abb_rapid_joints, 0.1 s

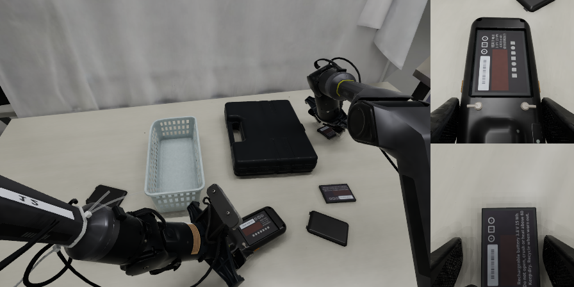R joints -5 150 -124 -30 56 73, 557 -444 23, 24 -45 -86, -89 -45 -1, 67. L joints -59 116 -48 14 -21 -8, 215 -98 39, 31 -66 -69, -91 -40 -2, 69. Camera -13 -37 516, 72 -6 -69, -9 -100 0
T_ROB_R: MoveAbsJ [-4.7,150.0,-124.2,-30.5,56.1,72.8], vmax, fine, tool0;
T_ROB_R: g_MoveTo 67.0;
T_ROB_L: MoveAbsJ [-59.5,116.5,-47.8,14.2,-20.8,-8.1], vmax, fine, tool0;
T_ROB_L: g_MoveTo 69.1;

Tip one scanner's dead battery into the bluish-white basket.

T_ROB_R: MoveAbsJ [-4.8,150.7,-124.0,-30.6,55.9,73.1], vmax, fine, tool0;
T_ROB_R: g_MoveTo 66.3;
T_ROB_L: MoveAbsJ [-57.7,110.4,-47.9,15.3,-14.9,-3.1], vmax, fine, tool0;
T_ROB_L: g_MoveTo 57.5;
